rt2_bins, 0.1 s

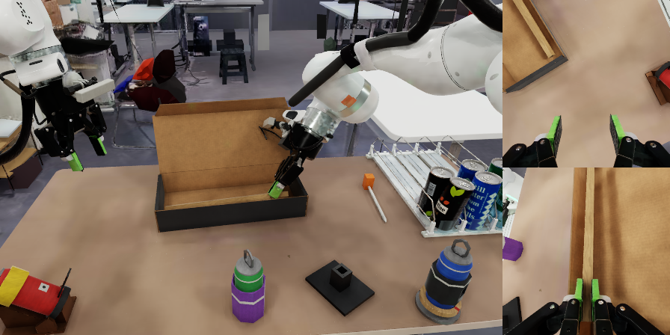R 556 -61 63, -42 58 -70, 88 6 -48, 13. L 506 332 202, -12 -24 -96, -90 43 0, 60. Camera -149 53 564, 85 -7 -52, -8 -100 0

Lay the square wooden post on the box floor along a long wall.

0 128 128 123 128 128 128 255 128 128 128 128 128 128 73
